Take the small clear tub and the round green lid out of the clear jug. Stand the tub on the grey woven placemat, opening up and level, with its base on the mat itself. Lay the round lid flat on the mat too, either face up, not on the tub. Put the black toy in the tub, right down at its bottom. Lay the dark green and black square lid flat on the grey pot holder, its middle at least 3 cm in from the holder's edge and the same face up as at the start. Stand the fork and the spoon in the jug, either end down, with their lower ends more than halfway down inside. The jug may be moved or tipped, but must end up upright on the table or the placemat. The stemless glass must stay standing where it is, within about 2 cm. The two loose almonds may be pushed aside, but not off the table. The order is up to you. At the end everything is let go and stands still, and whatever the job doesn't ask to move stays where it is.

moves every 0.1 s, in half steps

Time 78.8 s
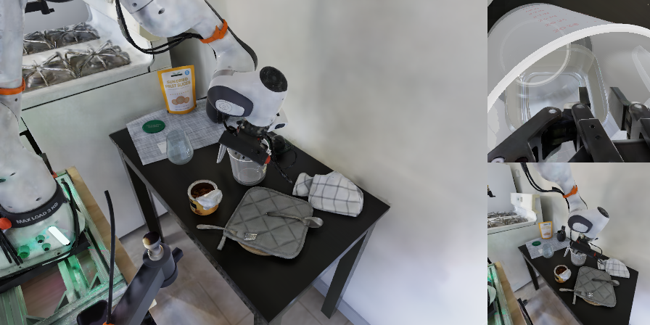C541 R496656437478591536413466534020e426516389

R496500498500500500480
R496500498500500500482
R502496502500500500491
R506492503
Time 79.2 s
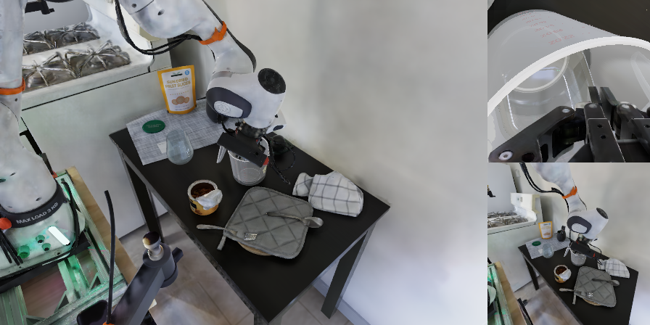C541 R494657436478591535413466534003e426516389

R506492503
R506492503
R506492503
R504492504
R504494502
R502496502
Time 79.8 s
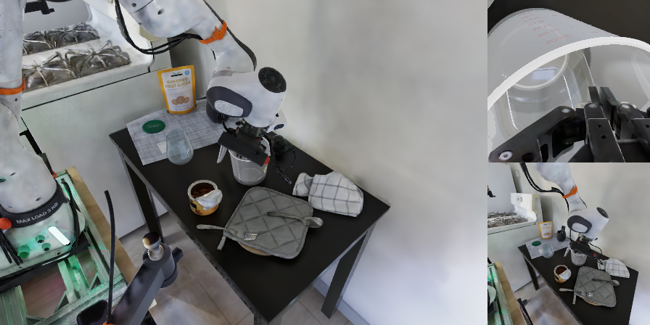C541 R495657437478591535412466534003e426516389

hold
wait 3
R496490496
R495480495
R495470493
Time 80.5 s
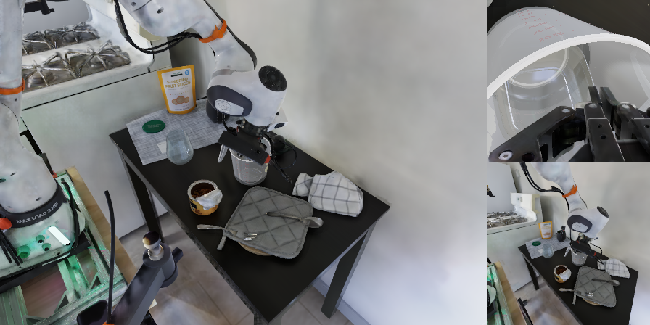C541 R496655437479591536412466534003e425516389

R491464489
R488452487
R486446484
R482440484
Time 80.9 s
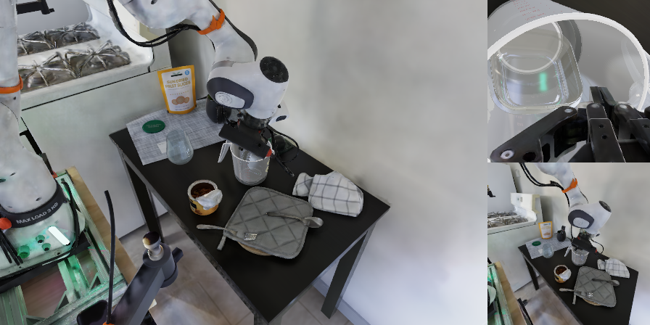C541 R496649438479590537412466533000e423513388

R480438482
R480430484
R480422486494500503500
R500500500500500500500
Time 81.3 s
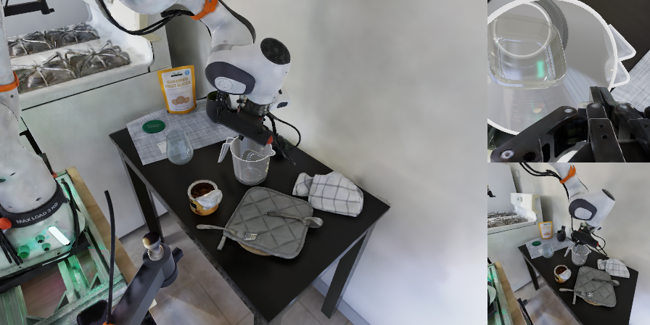C541 R497639438480590538412466533000e418510385

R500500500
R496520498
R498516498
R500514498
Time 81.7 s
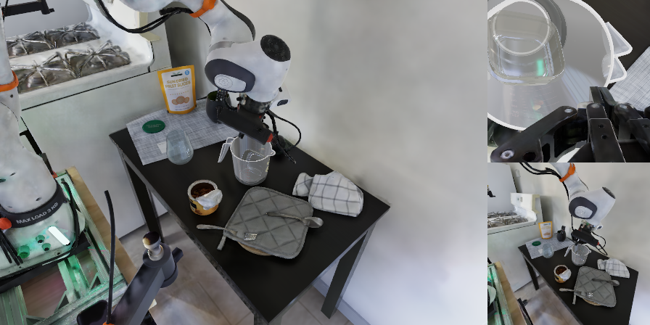C541 R497638438479590538412466533000e418509385

R500512498
R500512498
R502512496500512502522
R505512493500524504522
R511510489499538506520
